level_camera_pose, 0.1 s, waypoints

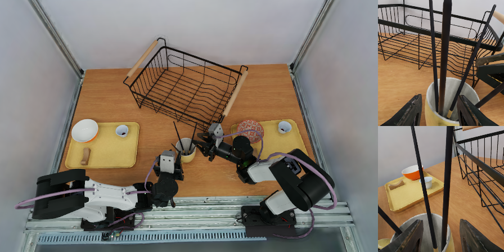R 15 806 395, -87 10 48, 49 22 84, 35. L -70 800 331, 23 16 96, 97 -14 -21, 35. Camera 951, -2 87 49, 100 2 0
R504702349413510548549522584035 L483700333523516596597486479035

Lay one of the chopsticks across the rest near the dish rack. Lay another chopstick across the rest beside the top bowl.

R502701351414508550551521583035 L484701335524517596597486478034
